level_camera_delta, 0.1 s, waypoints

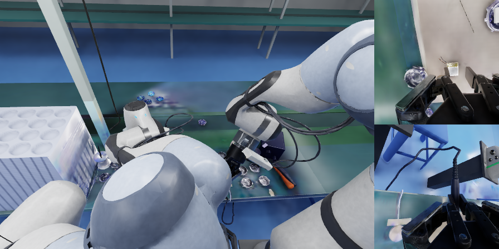R 143 649 334, -50 66 -56, -76 -64 -7, 16. L -154 719 456, 1 100 -1, 1 -1 -100, 35. Camera 742, 3 70 71, 100 -4 0

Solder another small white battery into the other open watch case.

R501500500500500500484 L498501507501499501501
